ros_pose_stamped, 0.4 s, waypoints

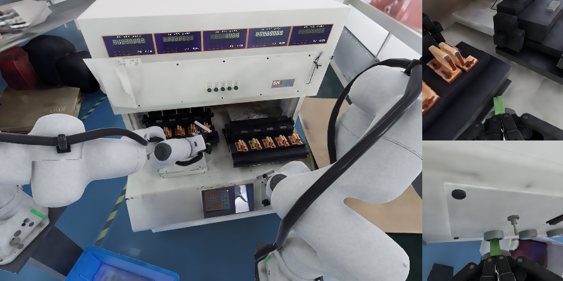R 351 -477 -150, 37 -14 -92, 48 -82 32, 0. L 507 -119 11, 74 -35 -58, -43 -90 0, 0. Camera -229 -271 772, 71 13 -70, 18 -98 0
right_pose: {position: {x: 0.3508, y: -0.4771, z: -0.1501}, orientation: {x: 0.939, y: 0.277, z: 0.162, w: 0.124}}
right_gripper: {position: 0.0000}
left_pose: {position: {x: 0.5074, y: -0.1185, z: 0.0111}, orientation: {x: 0.866, y: -0.194, z: 0.449, w: 0.100}}
left_gripper: {position: 0.0000}

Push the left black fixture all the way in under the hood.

right_pose: {position: {x: 0.3562, y: -0.4750, z: -0.1511}, orientation: {x: 0.938, y: 0.278, z: 0.167, w: 0.124}}
right_gripper: {position: 0.0001}
left_pose: {position: {x: 0.5197, y: -0.1114, z: 0.0091}, orientation: {x: 0.868, y: -0.193, z: 0.447, w: 0.098}}
